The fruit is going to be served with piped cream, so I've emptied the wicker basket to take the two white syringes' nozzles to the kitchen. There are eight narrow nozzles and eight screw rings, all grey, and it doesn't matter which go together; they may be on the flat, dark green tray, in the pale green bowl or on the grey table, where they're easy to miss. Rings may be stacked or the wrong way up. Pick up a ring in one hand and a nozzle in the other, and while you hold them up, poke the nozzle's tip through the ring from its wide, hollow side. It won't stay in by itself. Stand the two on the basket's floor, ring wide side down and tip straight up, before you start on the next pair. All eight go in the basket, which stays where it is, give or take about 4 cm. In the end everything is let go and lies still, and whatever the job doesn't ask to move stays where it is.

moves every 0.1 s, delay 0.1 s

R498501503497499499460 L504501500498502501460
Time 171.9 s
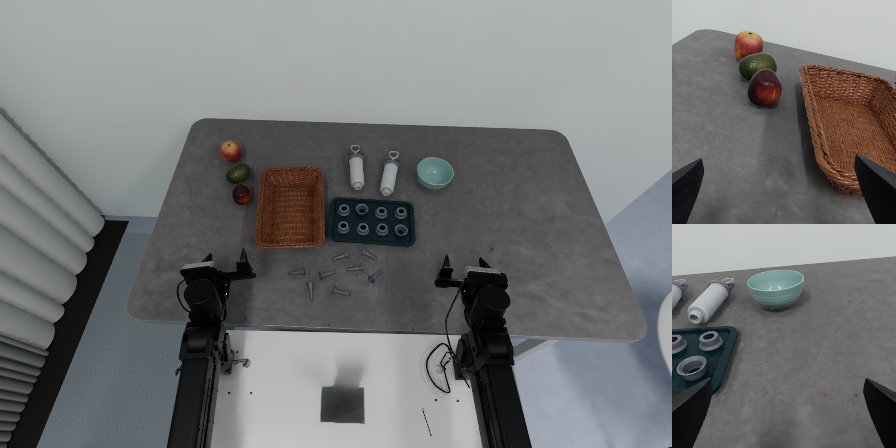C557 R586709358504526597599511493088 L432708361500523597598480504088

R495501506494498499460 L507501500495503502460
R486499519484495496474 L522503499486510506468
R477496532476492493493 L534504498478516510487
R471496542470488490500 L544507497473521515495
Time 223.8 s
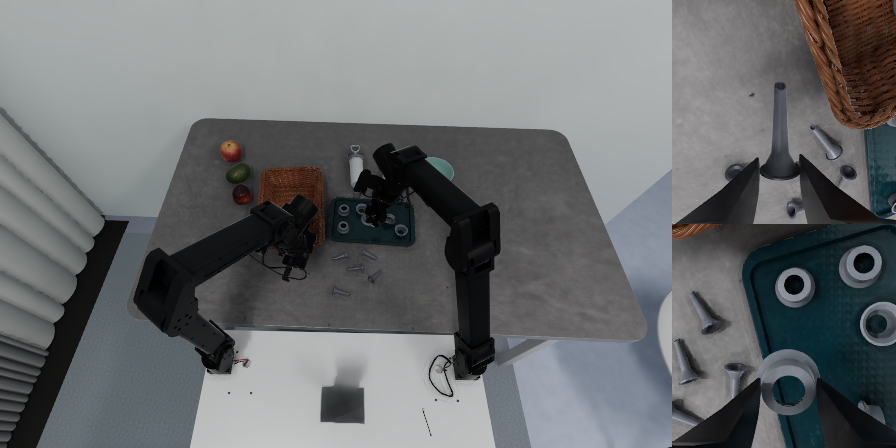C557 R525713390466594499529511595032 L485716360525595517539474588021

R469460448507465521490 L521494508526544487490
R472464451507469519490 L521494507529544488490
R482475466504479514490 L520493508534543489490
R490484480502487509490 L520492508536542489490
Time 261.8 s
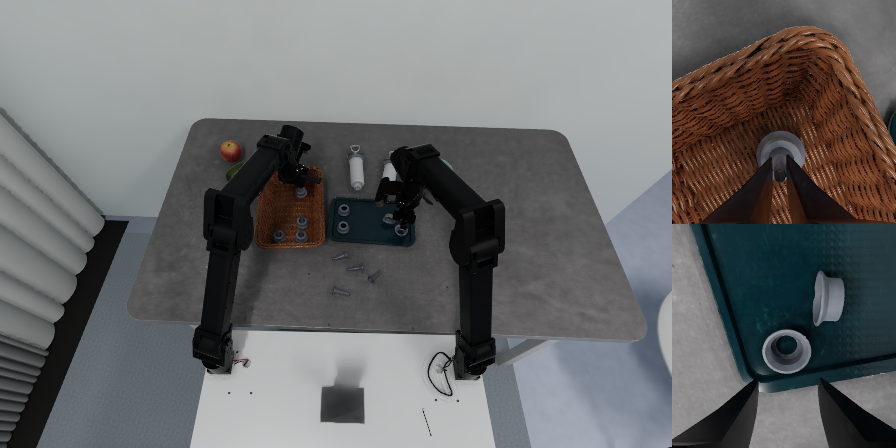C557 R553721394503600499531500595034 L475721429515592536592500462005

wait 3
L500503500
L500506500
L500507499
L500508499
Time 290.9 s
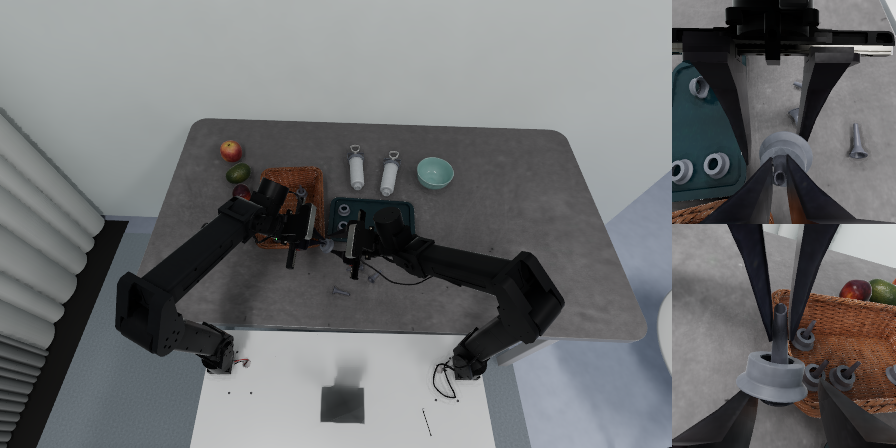C557 R498703365415545528516471594034 L495695361573568510487529405005

L496495501
R500500499 L486492511496492503495
R501500499 L477492520491485505495
R510499499500501500500 L471505539484473508495
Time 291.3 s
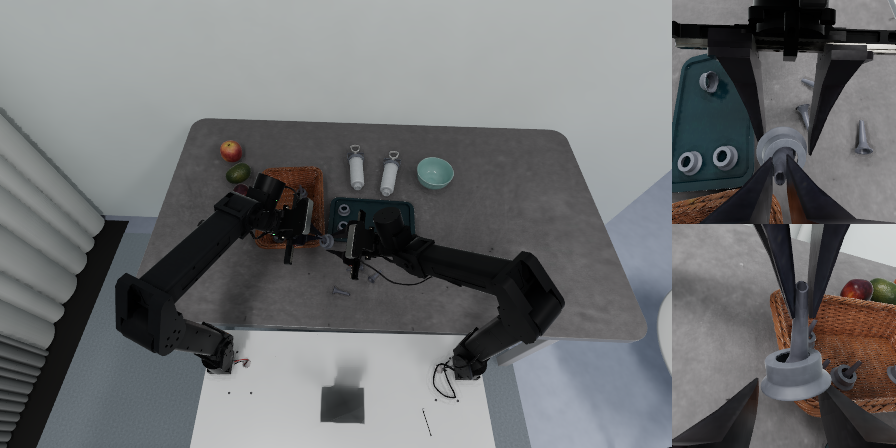C557 R498703365415545528516471594034 L492692365571569514492528404005

R519498498499503500500 L469519551479465510495
R530503505496514497500 L467526560478459511495
R538509513493525495500 L467525561479458510495
R540517524491538495500 L467524561482456509495
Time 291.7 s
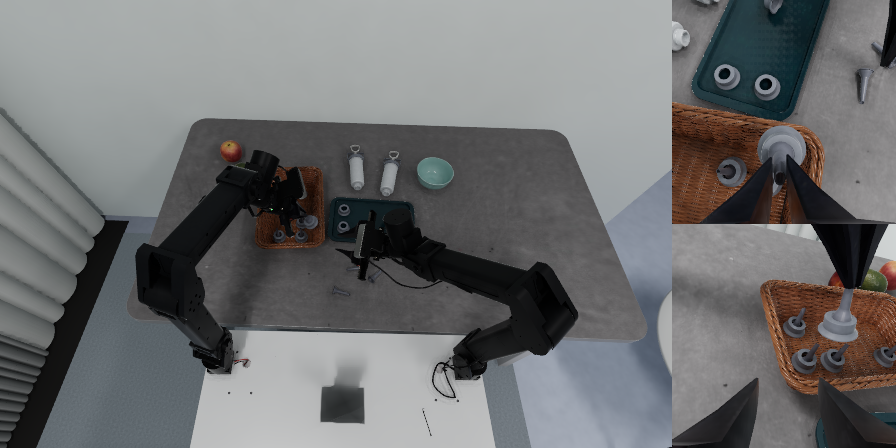C557 R505702366419547536525473593034 L481697386554581524532507405005

R538522531491545497500 L467525559483456508495
R536524534494550500500 L467525560485455508495
R536521536498551503500 L466526560487454508495
R537519536502551506500 L468534555489457508495
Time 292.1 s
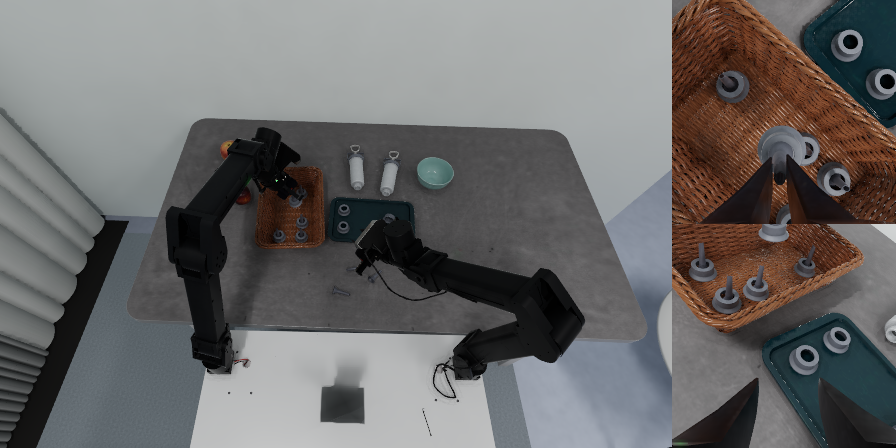C557 R519710375450555568569478569034 L470706411529591530576497436005

R538517535505551507500 L470543550491459507495
R537517534510549510500 L478546531493471505495
R537515533514549511500 L485543517496482504495
R535512531518545512500 L494528508499492502495
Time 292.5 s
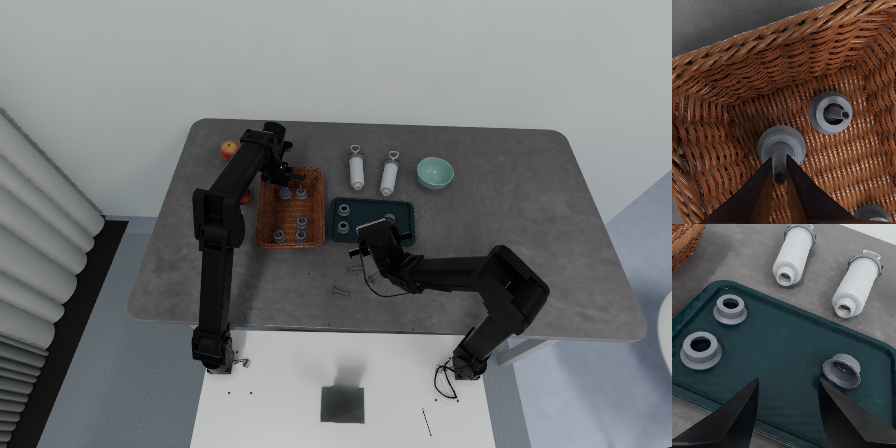C557 R532719387496548588597481515034 L461721427509595529596499474005

R533509528520541511500 L497519505501496502495
R525505518515528508500 L498511502
R517501510510517505500 L498507501
R509499504505509502500 L499505500
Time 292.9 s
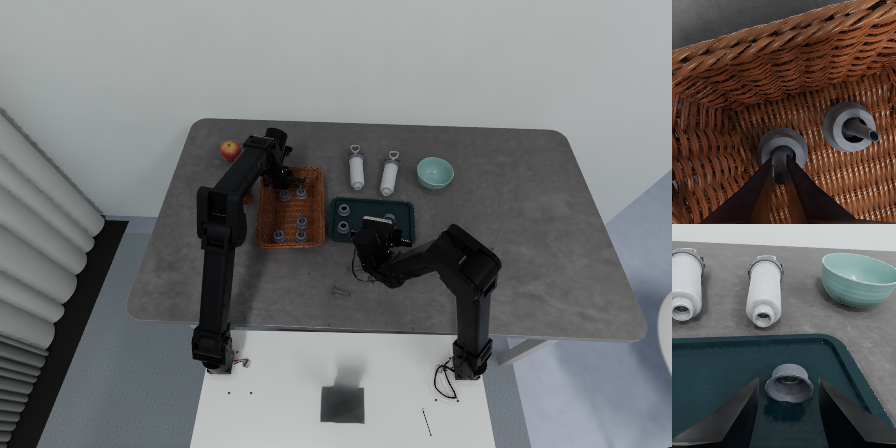C557 R541723396530532590595492471034 L461727428508595529598499478005

R506501501502505500500 L498505499
R505501499 L498504499
R505502499 L498503500
R504502499 L499503500
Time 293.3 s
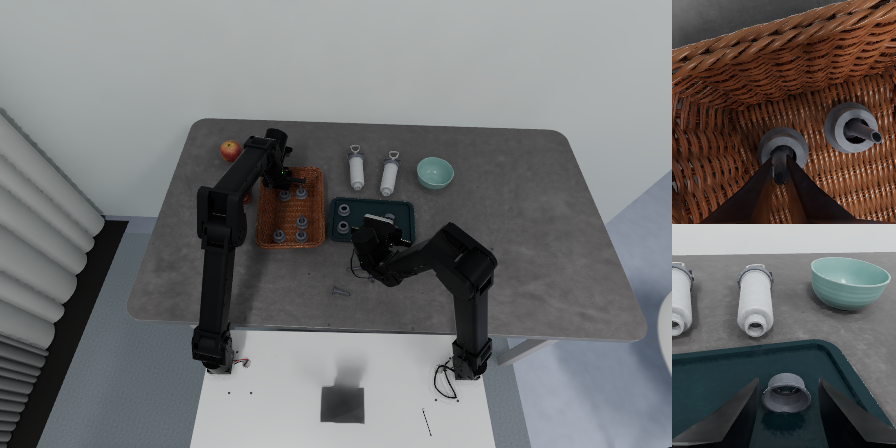C557 R541722397534529589594495466034 L461727428507595529598500478005

R504502499 L499503500
R504501499
R502500499
hold
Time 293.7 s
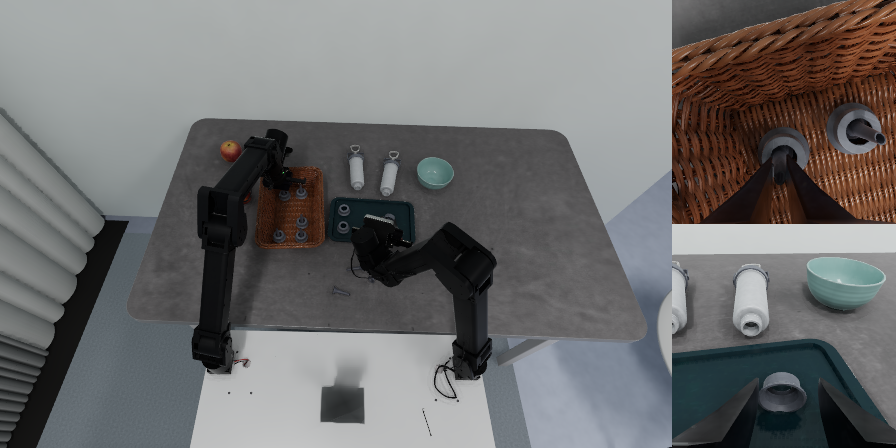C557 R542722397535529589593494465034 L460728428506595529598500479005

hold
hold
hold
R500501500496499502519 L500500500500500500540
R500501501492498503519 L500500500500500500540
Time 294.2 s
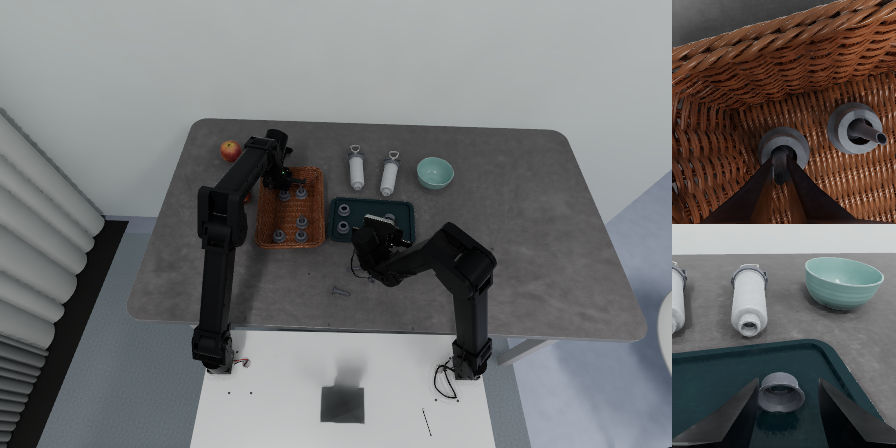C557 R543723396536530589593494465038 L460728428506595529598500479010

R497501503481498508510 L500499500500500500533
R496502504472500512500 L500498500500500500513
R498504500476501509500 L504487494499503498500
R502508495483501505500 L507476489498505496500
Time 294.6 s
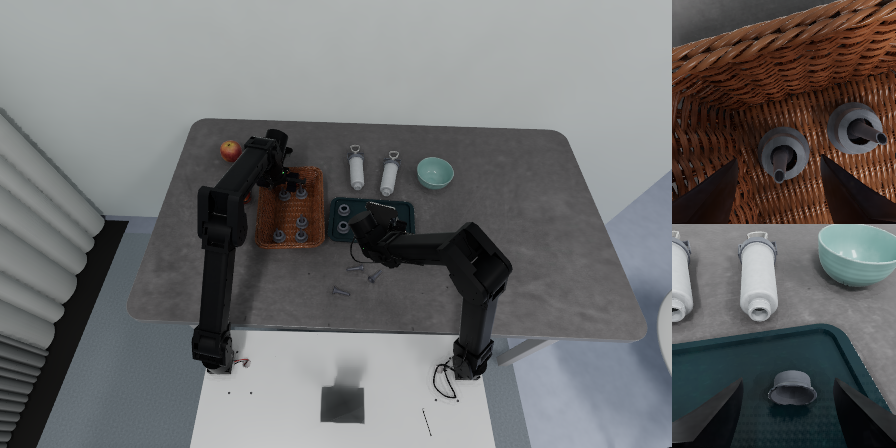C557 R541721399531551580594496466052 L460728428506596529598500479047

R501507495492500502500 L520465471495512488500
R498502499497500502500 L531461457493519482500
R498499500 L540465445490524476500
R498499501 L543470440489525474500
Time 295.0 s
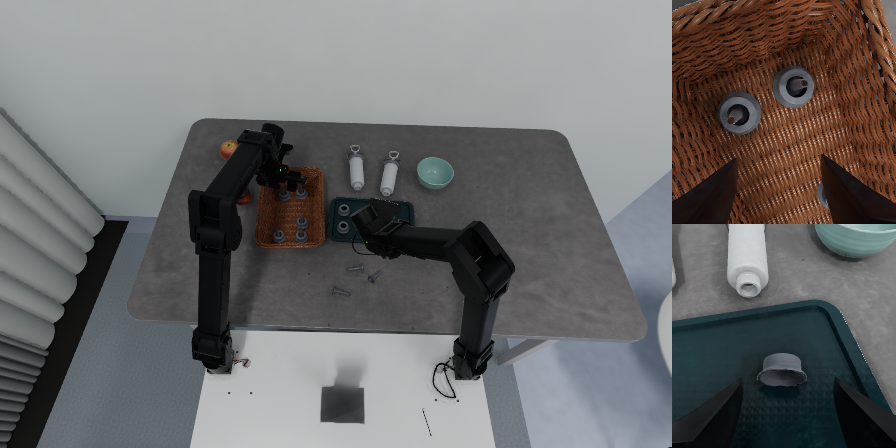C557 R542723397531560574594495465052 L467716417524595520592484465047

R498499501 L545471437490525472500
R498499501 L545469437492524471500
R498499501 L545467438494522470500
L545466439494521469500
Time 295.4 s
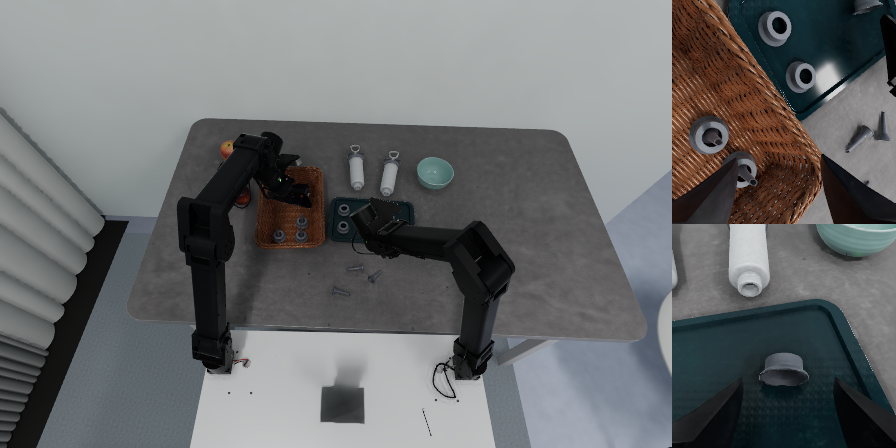C557 R542723397530561574594495465052 L482707395557582497568450447047

L542467443495518470500
L538469446495515471500
L526476464498510479500
L516482480500505486500
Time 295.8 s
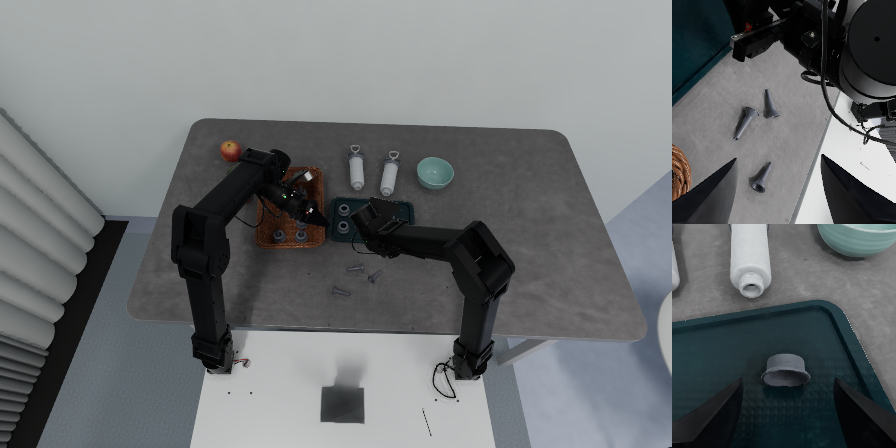C557 R542723397530561574594496465052 L496697374578558477536427442047

L507489492501502493500
L503492496501501496500
L502494498500501497500
L501494498
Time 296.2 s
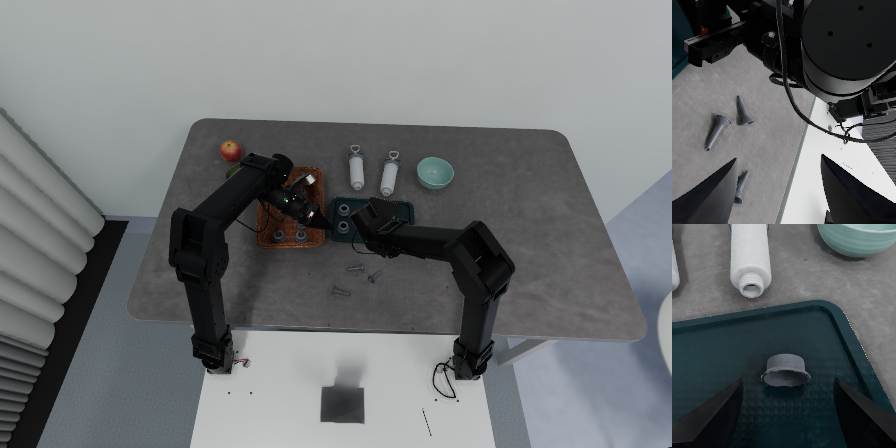C557 R542723397530561574594496465052 L499695371582552475530425441047

L501494498
L501494498
L501495499
L500496499
